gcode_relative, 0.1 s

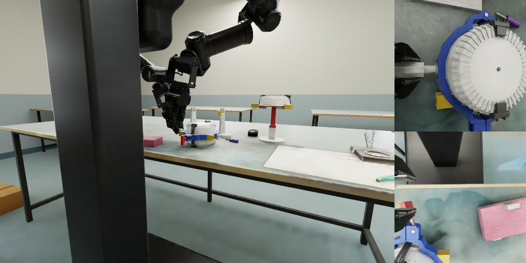R 116 -37 109, 1 20 -98, 100 -3 1, 39. L 294 63 50, -1 -43 -90, -100 3 0, 21. Camera -479 -451 212, 87 47 -18, 47 -88 0

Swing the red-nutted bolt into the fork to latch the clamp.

T1 G91 G1 X-1.6 Y0.9 Z-0.6 A0.0 B0.0 C0.0 S40.3
T2 G91 G1 X0.0 Y0.0 Z0.0 A0.0 B0.0 C0.0 S0.0
